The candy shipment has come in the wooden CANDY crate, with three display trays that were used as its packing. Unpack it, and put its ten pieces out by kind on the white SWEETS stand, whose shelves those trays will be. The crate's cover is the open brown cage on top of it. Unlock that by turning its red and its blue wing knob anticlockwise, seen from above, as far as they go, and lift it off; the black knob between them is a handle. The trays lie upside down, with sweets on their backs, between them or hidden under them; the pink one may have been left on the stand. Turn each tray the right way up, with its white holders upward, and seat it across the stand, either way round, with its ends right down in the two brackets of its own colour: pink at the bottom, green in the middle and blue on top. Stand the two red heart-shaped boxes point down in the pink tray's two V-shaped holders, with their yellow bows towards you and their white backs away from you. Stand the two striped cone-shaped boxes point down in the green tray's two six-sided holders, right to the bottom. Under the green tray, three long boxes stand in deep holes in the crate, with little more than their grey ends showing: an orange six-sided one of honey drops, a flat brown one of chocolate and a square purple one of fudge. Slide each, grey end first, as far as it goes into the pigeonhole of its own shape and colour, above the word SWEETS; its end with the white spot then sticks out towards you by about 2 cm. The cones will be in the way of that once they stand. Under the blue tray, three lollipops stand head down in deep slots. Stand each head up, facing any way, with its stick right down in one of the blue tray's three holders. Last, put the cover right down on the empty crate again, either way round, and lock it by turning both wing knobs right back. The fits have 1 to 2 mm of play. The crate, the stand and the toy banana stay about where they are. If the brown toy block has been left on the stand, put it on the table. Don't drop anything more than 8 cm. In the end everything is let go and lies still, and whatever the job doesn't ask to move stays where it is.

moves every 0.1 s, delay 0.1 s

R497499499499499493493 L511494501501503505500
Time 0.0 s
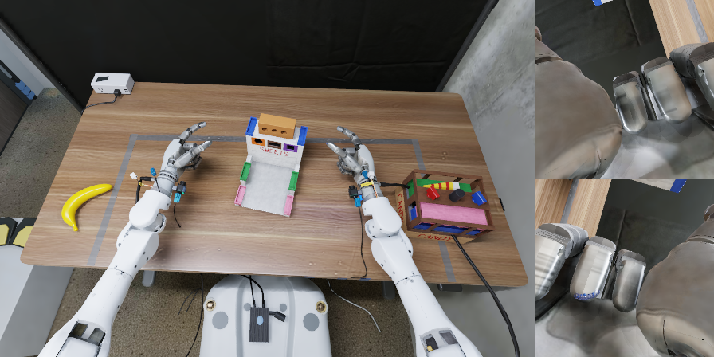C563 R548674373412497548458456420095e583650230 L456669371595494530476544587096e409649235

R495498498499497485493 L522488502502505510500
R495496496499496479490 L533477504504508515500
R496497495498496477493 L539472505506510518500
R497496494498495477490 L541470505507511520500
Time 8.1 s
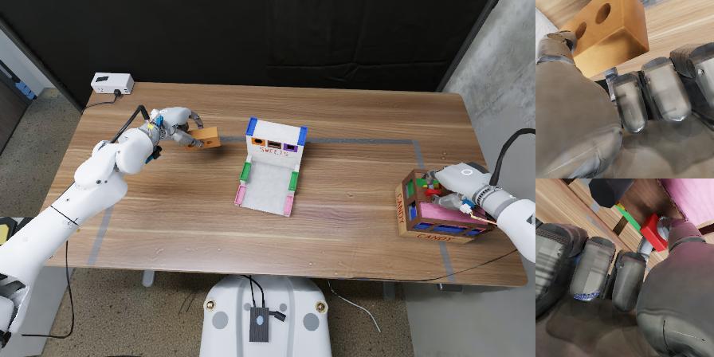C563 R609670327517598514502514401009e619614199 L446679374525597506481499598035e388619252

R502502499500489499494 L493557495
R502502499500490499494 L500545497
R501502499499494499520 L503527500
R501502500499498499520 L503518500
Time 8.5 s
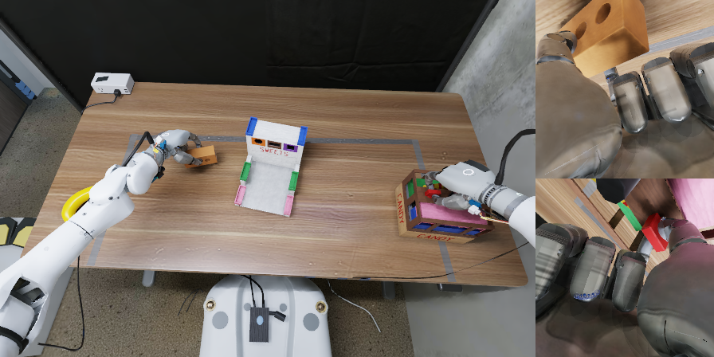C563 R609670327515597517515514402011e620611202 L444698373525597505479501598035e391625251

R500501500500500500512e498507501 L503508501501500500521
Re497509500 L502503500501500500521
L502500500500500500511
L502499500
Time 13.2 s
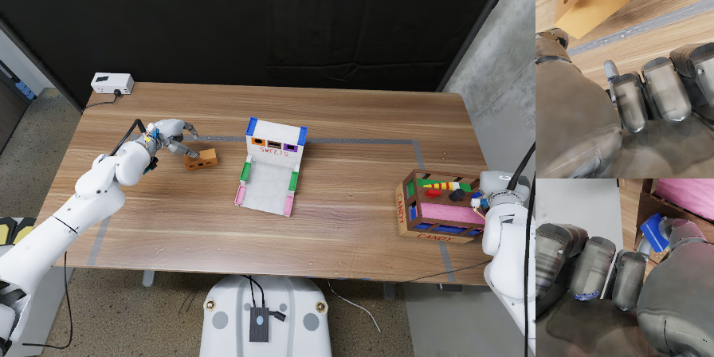C563 R639670323543590498440527424011e615622198 L443683373525597505479500598049e387620250

R500502499499491500492
R500502499499487500492
R501502498500485500492
R501502498500485501492
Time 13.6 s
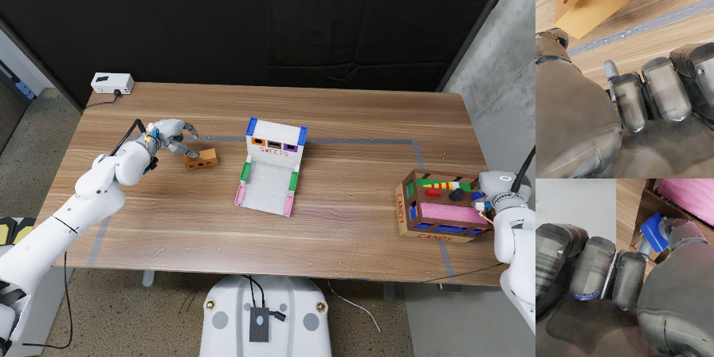C563 R639670324543590504454527415011e615620194 L443683373525597505479500598049e387620250

R501502497500485501492
R501502498500485500492
R501502498500486500492
R501502498499486500492
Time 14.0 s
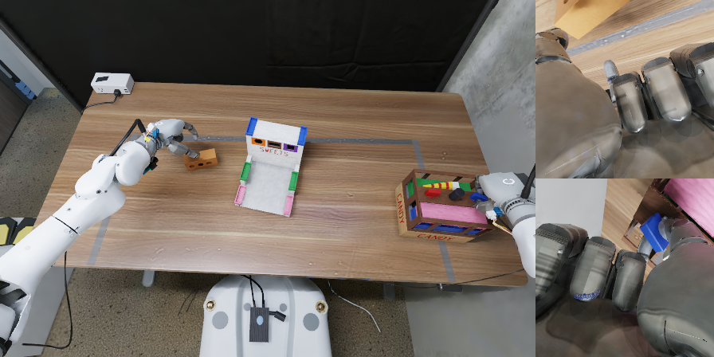C563 R639670324541590514473527408011e616616190 L443683373525597505479500598049e387620250

R501502498499485500492
R501502498499485500492
R501502498499485500492
R502502498499484500492
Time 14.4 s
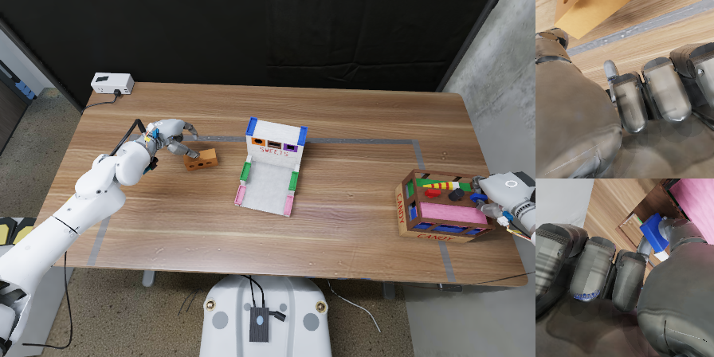C563 R639670323537590523494527404011e619611191 L443683373525597505479500598049e387620250

R502502498499484500492
R502502499499486500492
R502503499499488499492
R501503499500489499492
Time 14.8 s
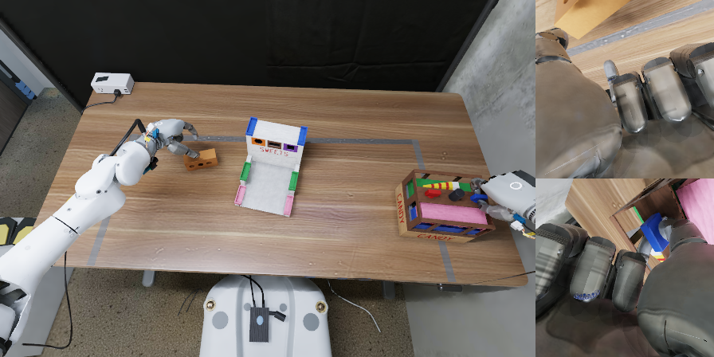C563 R639670323531590530514527405011e621606197 L443683373525597505479500598049e387620250

R501503499499490499492
R501503499499495499518e500503510
R501503499499498499518e498510504
R500502500500500500512
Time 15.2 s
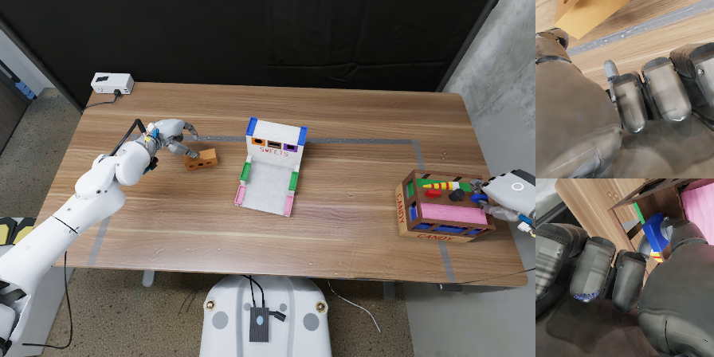C563 R639671323529590532523526406021e622605201 L443683373525597505479500598049e387620250

hold
hold
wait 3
R498492498
R497483497
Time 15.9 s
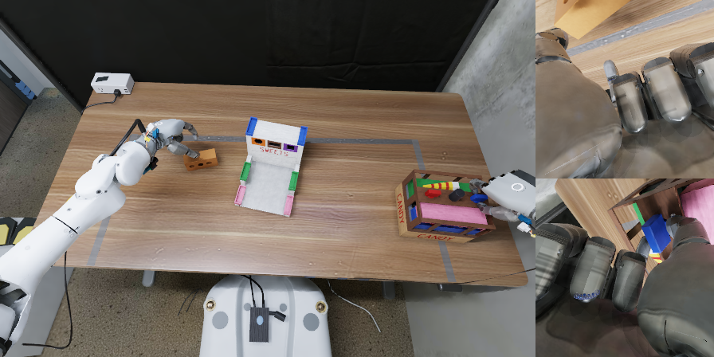C563 R639670322529590532523525406023e621606200 L443683373525597505479500598049e387620250

R495472500500504504500
R493466502501509508500
R491471505501515511500e495515485
R491477507501518514500
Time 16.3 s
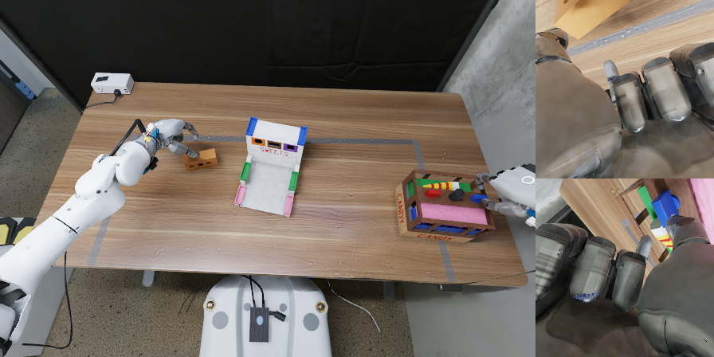C563 R636660323524593527508526404023e620609196 L443683373525597505479500598049e387620250

R489480508501519516500
R490479508501519515500
R490484505501519515500
R490488504502519515500
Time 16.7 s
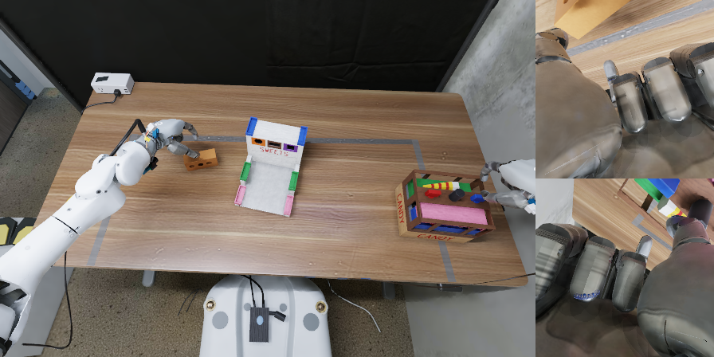C563 R633654325510597522474524407023e617616191 L443683373525597505479500598049e387620250

R490495501501519516506
R489499500501518516506
R490503499501519516507
R490507498501519516505
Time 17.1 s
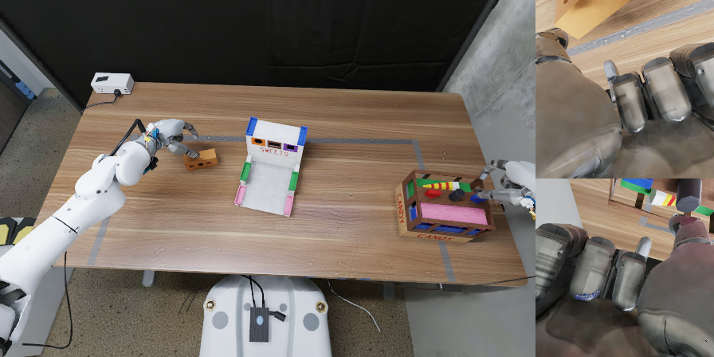C563 R631655325495597523443516419030e613623188 L443683373525597505479500598049e387620250

R489509497501517515506
R489509497500516514505
R490507497500513511505
R491504498501510508500
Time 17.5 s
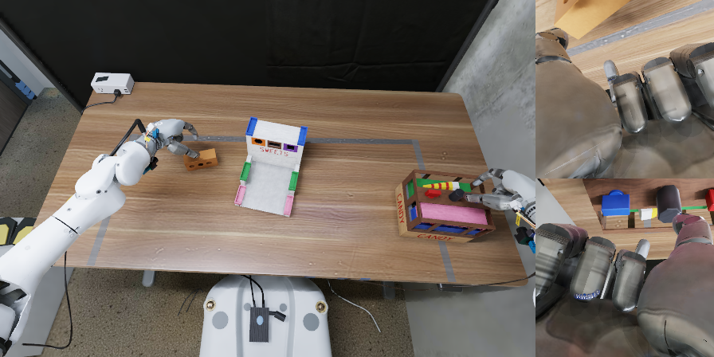C563 R627660323481595525424502435036e608630188 L443683373525597505479500598049e387620250

R496501500501505504500
R499498502
R502496502e497504501
R502497501e497504501
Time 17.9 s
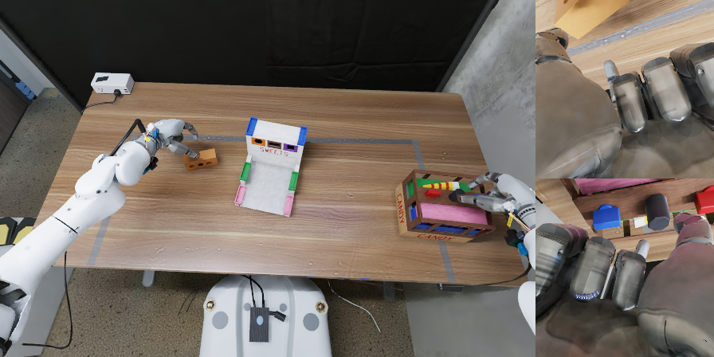C563 R626661323479594526422500438037e606632188 L443683373525597505479500598049e387620250

R502497501
R502498500
R501499500
hold
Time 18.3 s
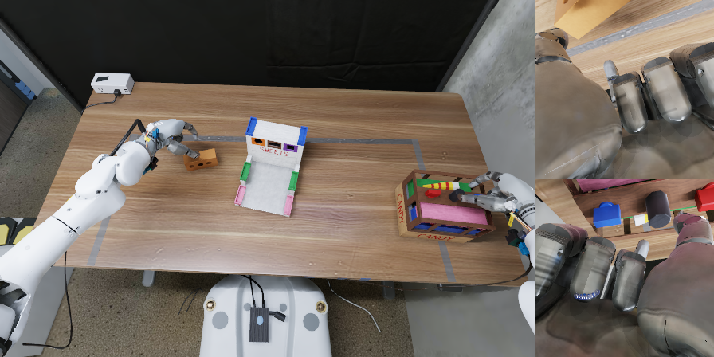C563 R626660323479594527421500438037e606633188 L443683373525597505479500598049e387620250

hold
hold
hold
R498506502
R497513503
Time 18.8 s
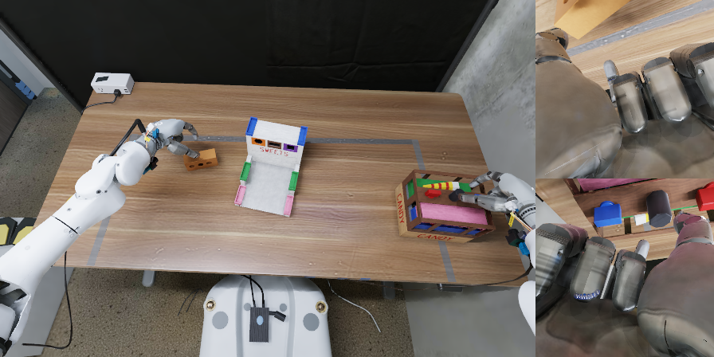C563 R626660323480594527421501438037e606633188 L443683373525597505479500598049e387620250

R497518503
R497520502
R498515502
R499511501
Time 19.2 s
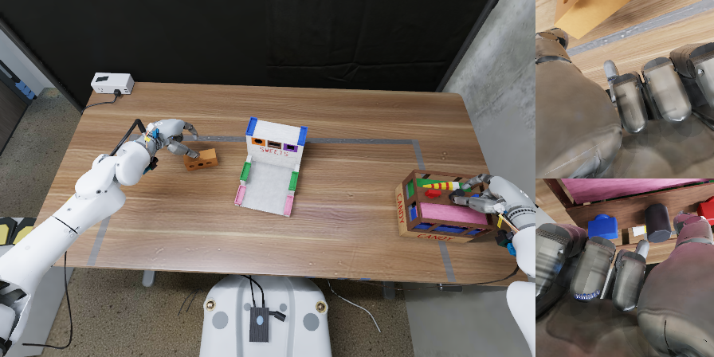C563 R624667324479594527421500438037e604635189 L443683373525597505479500598049e387620250

R500505501500501500493
R500502500500501500493
R500500500500501500475
R500500501501500500477
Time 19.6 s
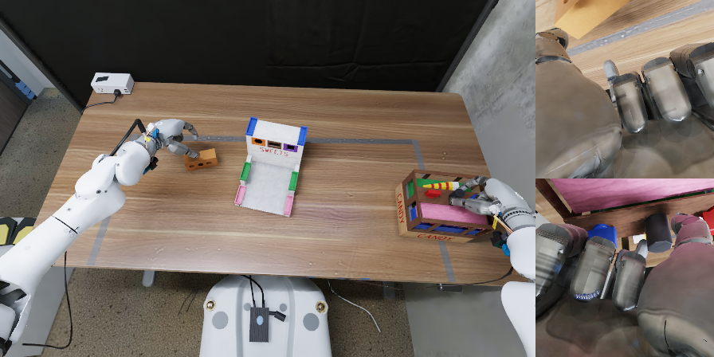C563 R625668324480594527421500439022e604635189 L443683373525597505479500598049e387620250

R499500501500500500490
R500500500500500500491
R499500500500500500491
hold
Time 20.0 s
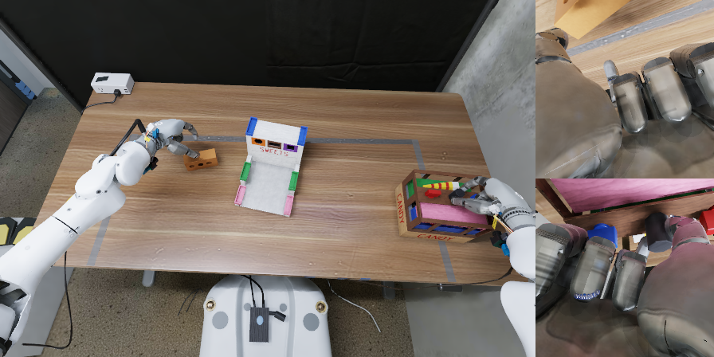C563 R625669324479594527421500439022e604635189 L443683373525597505479500598049e387620250

R500490500
R500480500
R500473501
R500472501
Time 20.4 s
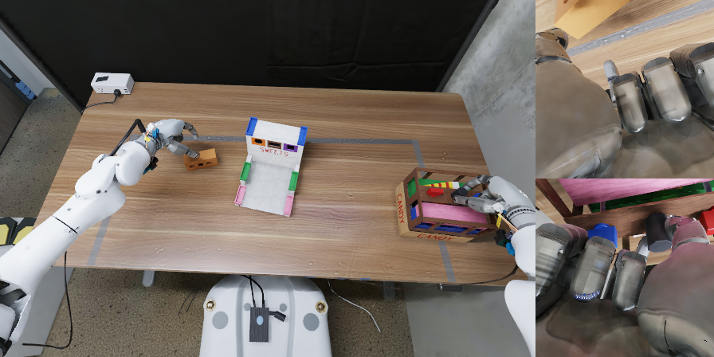C563 R624663324479594526421499439022e605634189 L443683373525597505479500598049e387620250

R501471502
R501471502
R501471502
R501471502
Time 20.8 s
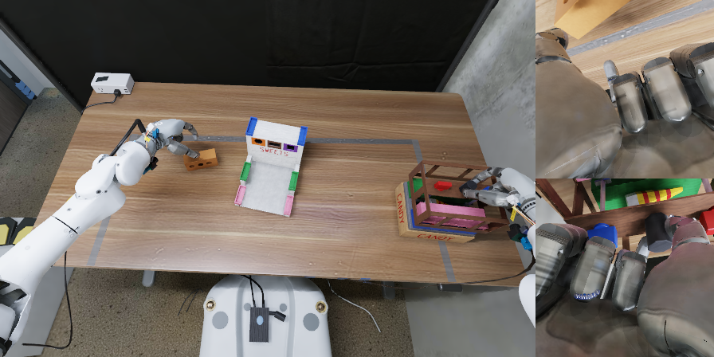C563 R624654324479594526421499439022e608631191 L443683373525597505479500598049e387620250

R501470502
R501470502
R499471517
R498473532
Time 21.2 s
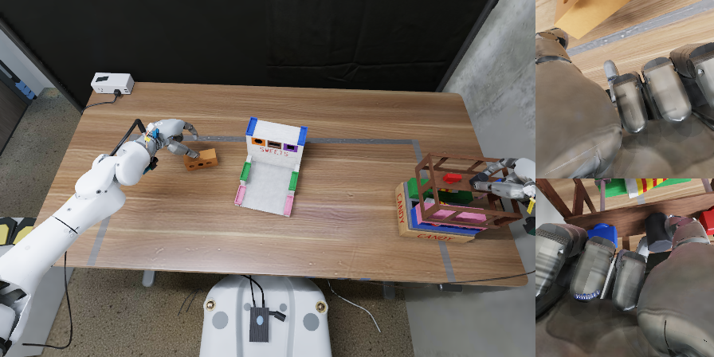C563 R624644326479594526421499439022e612627197 L443683373525597505479500598049e387620250

R495476551
R494478563
R493490566
R495502564e494495557
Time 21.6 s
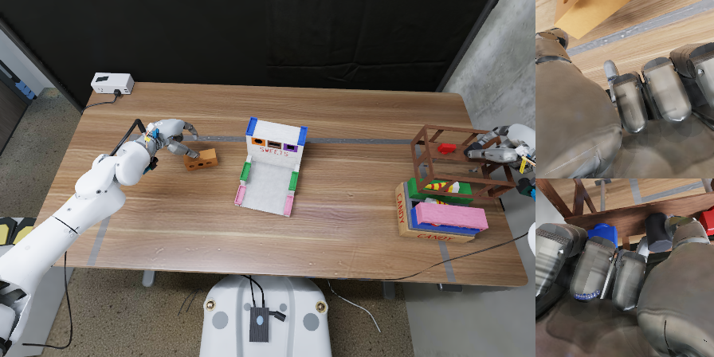C563 R622639348479594526421500439022e615622215 L443683373525597505479500598049e387620250

R495526556e486510547
R493539551
R493549545
R493552543
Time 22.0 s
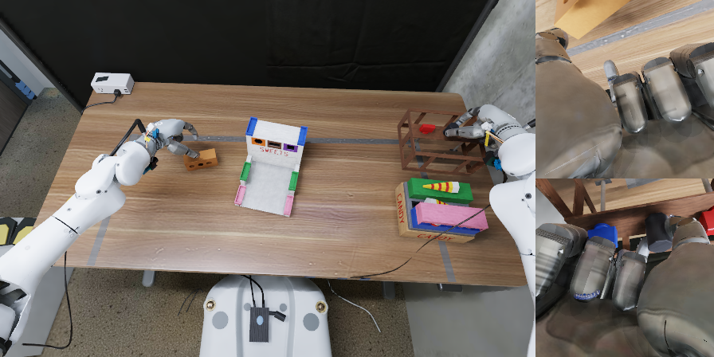C563 R621654368480594527421501439022e610625232 L443683373525597505479500598049e387620250

R494551540
R495550538
R497542525
R498535513
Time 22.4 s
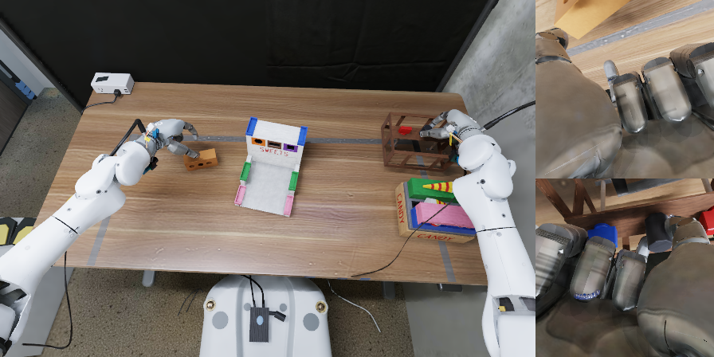C563 R619675381479594527421500439022e602630243 L443683373525597505479500598049e387620250

R501523505
R501516501
R501506501501500500522
R500501501500500500522
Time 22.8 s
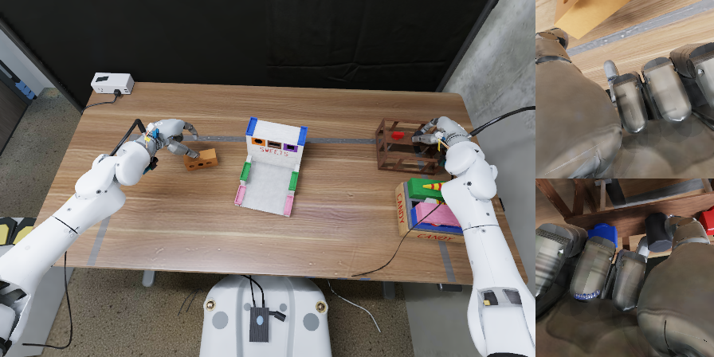C563 R619682382479594527421501439026e599631245 L443683373525597505479500598049e387620250

R501501500500500500511
hold
hold
hold
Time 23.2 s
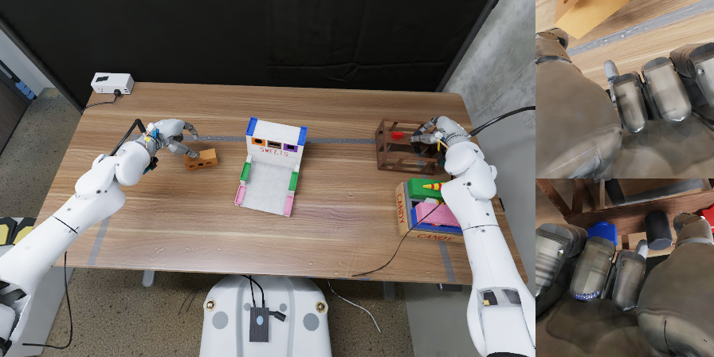C563 R620682382480594527421501439037e599631245 L443683373525597505479500598050e387620250

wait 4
R501490499
R502480497
R502471483499494498505
R501470469498489495505
R503481449496483492509
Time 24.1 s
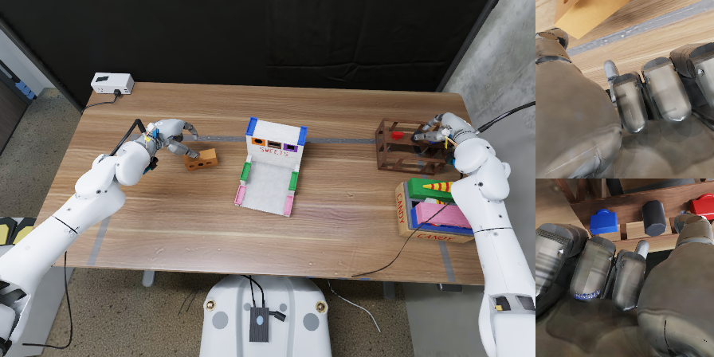C563 R619672376479595525426501433040e605628238 L443683373525597505479500598050e387620250

R500493435495478490508
R503502429494478489510
R503506429493480490507
R503506433493482491508
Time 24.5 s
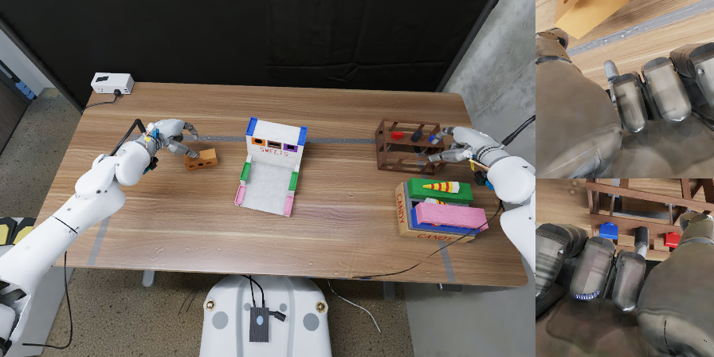C563 R618668352486598514451505413052e616619218 L443683373525597505479500598050e387620250

R504506435494482491506
R505507433494482491509e504493456
R507507429494482491507e500498456
R507504437495485494507
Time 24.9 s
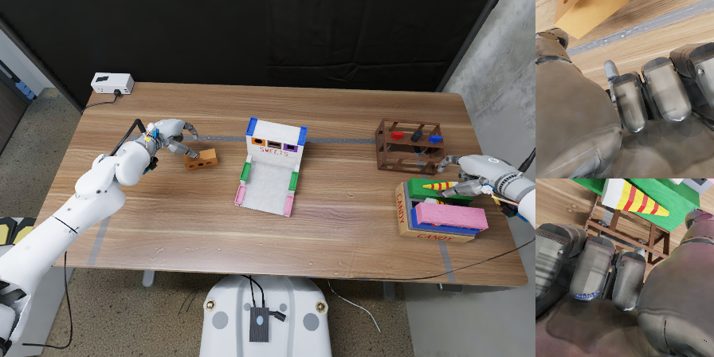C563 R617668326496600504477503403063e619613201 L443683373525597505479500598050e387620250

R509502446496488494505
R506502470497494496500
R503502490
hold
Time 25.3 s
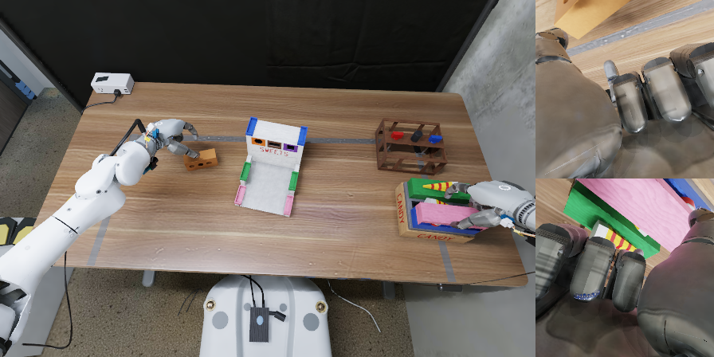C563 R620669313500600500487500401066e618613192 L443683373525597505479500598050e387620250

hold
hold
R498506501 L518497494501501494500
R497513501 L536495488502502488500
R498518500 L552495481502504484505
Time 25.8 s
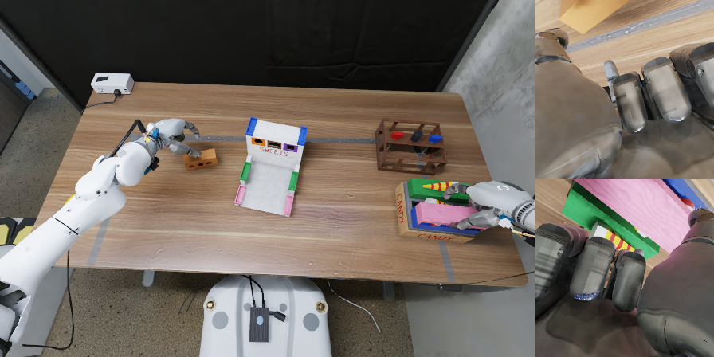C563 R619671313501600500488500401067e618613192 L449680371532594507480500598050e387622248

R500519501 L560496476501504482505
R501515501 L562492474501504480505
R500510500 L562489472501504480500
R500504501500500500493 L560486471502504479500
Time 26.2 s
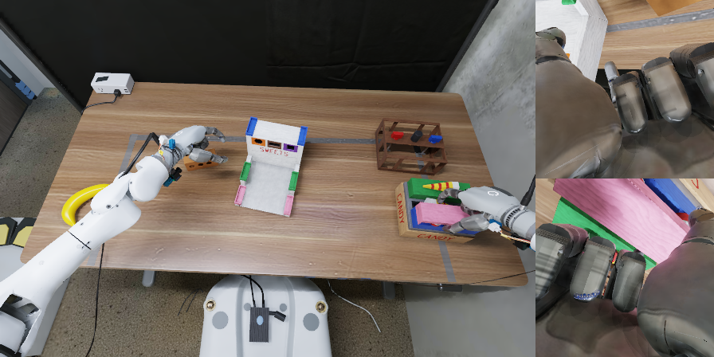C563 R619677313501600500487500401067e618614193 L471675363556582507485502599055e389628244

R500501501500500500493 L559483470502505478500
R500500501500500500474 L556481468501505478506
R501500501501500500477 L554478468501504478506
R501500501501500500489 L551473467502504477506
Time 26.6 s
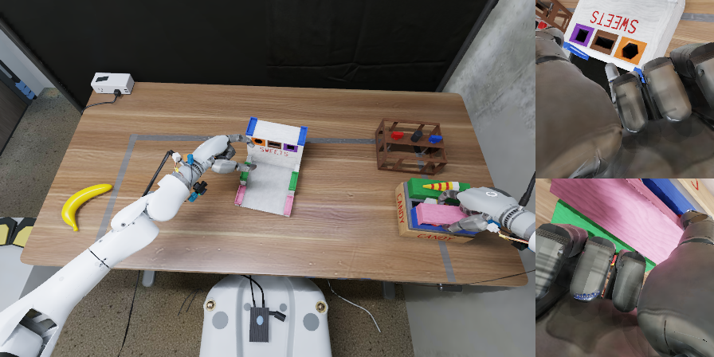C563 R619678313501600500488500401052e618614193 L492666351579562505492502600060e393635239

R500500500500500500489 L549471465502504476500
R500500500500500500489 L544469464502504475505
L541468462502505475500
R500490500 L540477469501504480500
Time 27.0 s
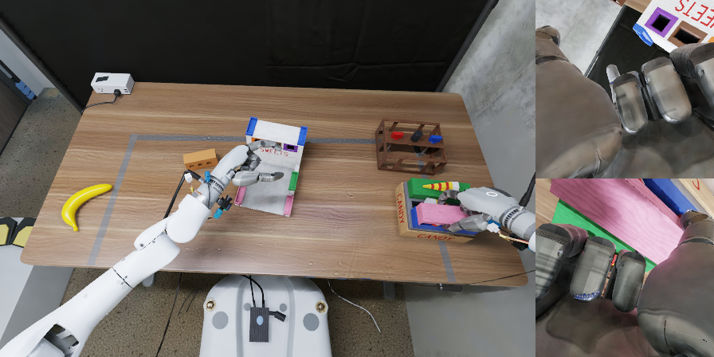C563 R619678313501600500487500401052e618614193 L509652337595531501499500600065e400643234

R500480500 L540485476500502484500
R499470501 L534492487500501491500
R498467501500500501490 L527498495500501496500
R477470504501499508490 L513500501
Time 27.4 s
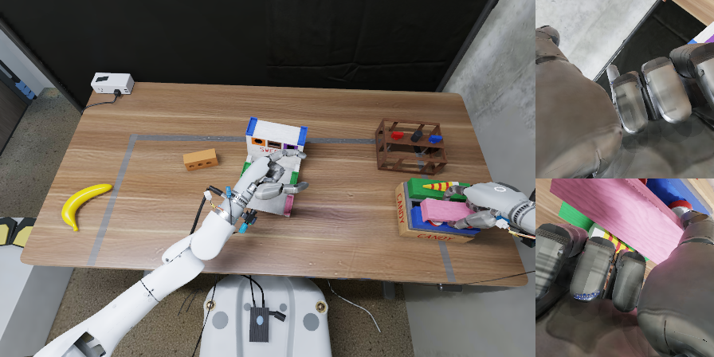C563 R618668313499600500487499401052e618613193 L522649330598518499501500600065e408649231

R458474506501499513490 L505497501
R444477507501498518490 L502498501
R438477508501498520490 L501498500
R435483508501499522490 L501498500
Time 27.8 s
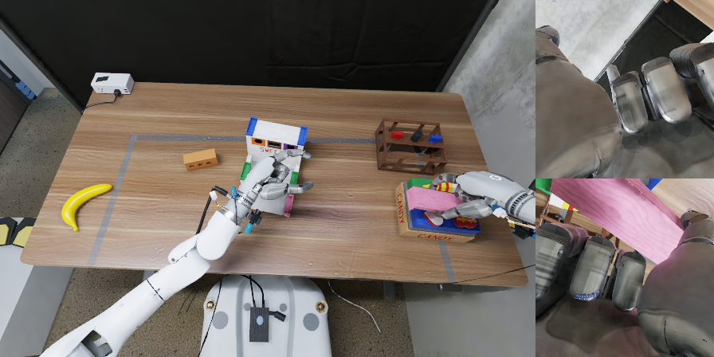C563 R598657317475597501489499401052e618615194 L523649330598518499501500600065e409650232

R432486508501498524490e491523505
R433493508501498525490e488528507
R434495510502498526490
R438495509502498526490
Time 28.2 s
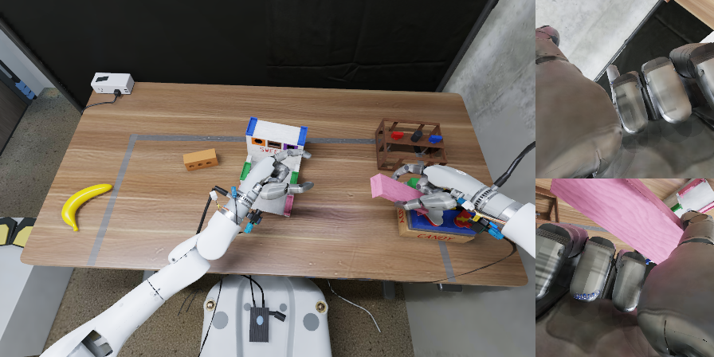C563 R572654321443582503491498400052e614624196 L523649330598518499501500600065e410650232

R441495508501498527490
R448492509501498527490
R452491509501499527490
R459488509502499527490
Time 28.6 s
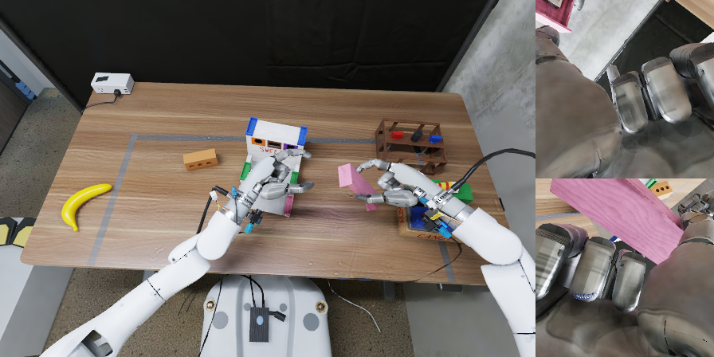C563 R551651324416554503494497400052e606635200 L523649330598518499501500600065e410650232

R463487508502498527490
R470486509501499526490
R474486508501499526490e461530514
R481487507501499527490e459528515
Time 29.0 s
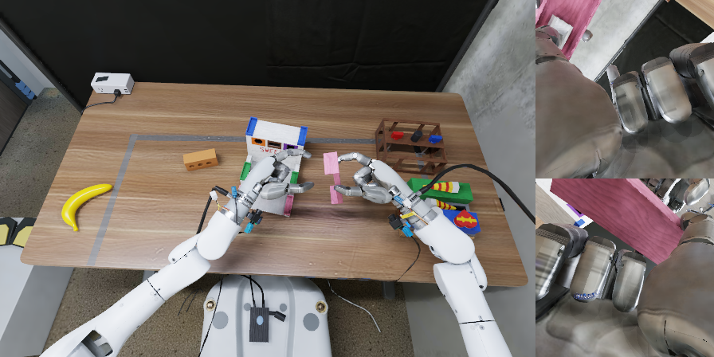C563 R538645327402520502497498400052e594647206 L523649330598518499501500600065e410650232

R486488508501499527490
R492491508501499523490
R495493506501499520490
R498496504501499512490
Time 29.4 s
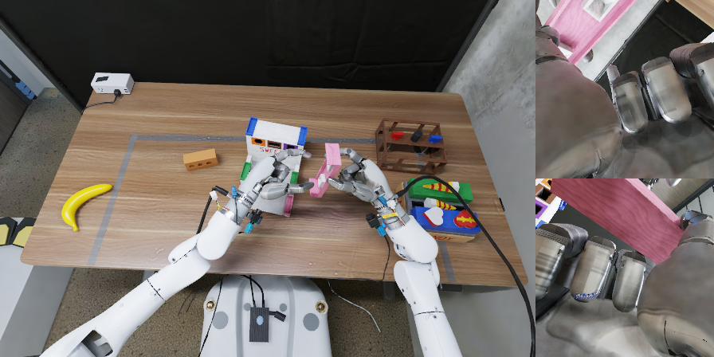C563 R535642329401486501499500400052e581654211 L523649330598518499501500600065e410650232

R498499502500500504490
R500498501
hold
hold
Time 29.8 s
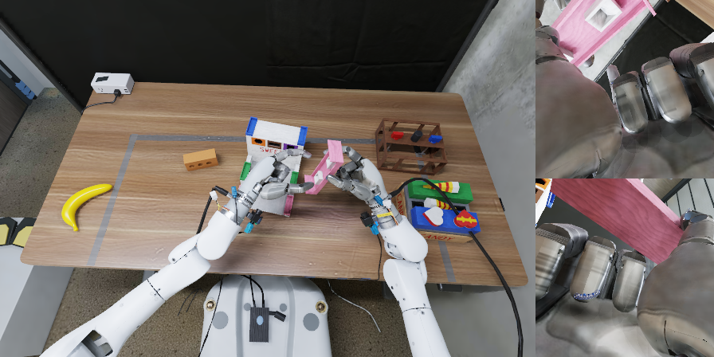C563 R534641330402482501499500400052e578655213 L523649330598518499501500600065e410650232

hold
L508501499
L515502499500500501500
L520503499
L520503501
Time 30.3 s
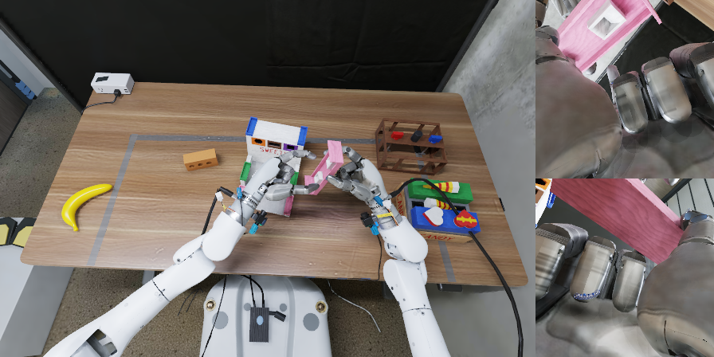C563 R534641330402482501499500400052e578656212 L528649330598519499501500600065e412651233

L515503501
L510502501
L504501502500500500495
L502501501500500500495
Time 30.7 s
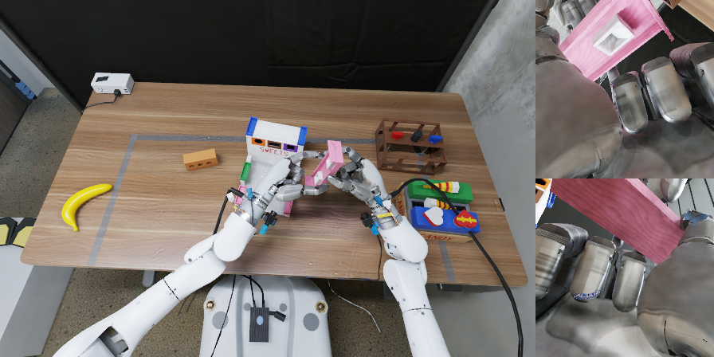C563 R534641330402482501499500400052e578656212 L532650330598518499501500600065e416652234

L500501501500500501474
L500501500500500501476
L500501500500500500489
L499501500500500500489
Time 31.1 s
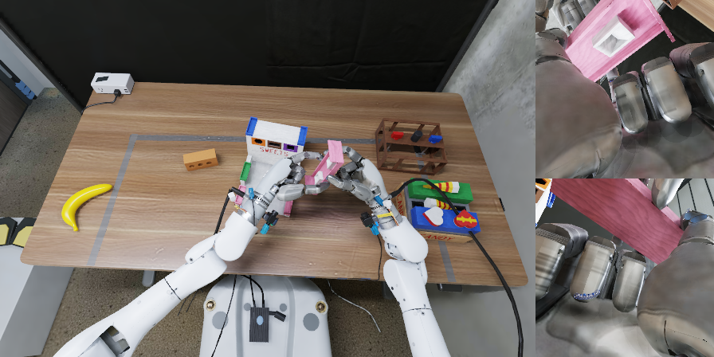C563 R534641330402482501499500400052e578656212 L533650330598519499501500600052e416652234

L499501500500500500489
hold
R500501500500500500521
R500501500500500500521
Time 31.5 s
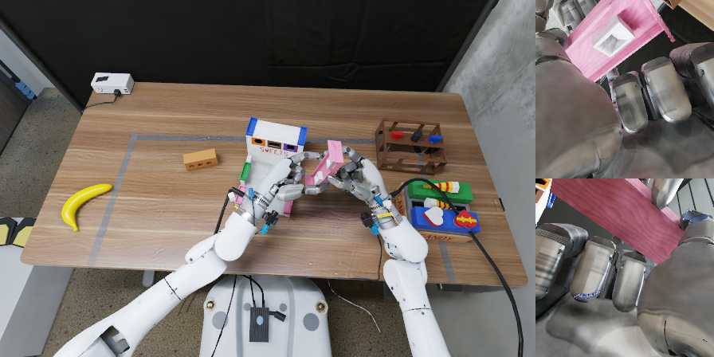C563 R534641330402482501499500400055e578656212 L533650330598519499501499600052e416652234

R500500500500500500511
hold
R511502501
R521504501
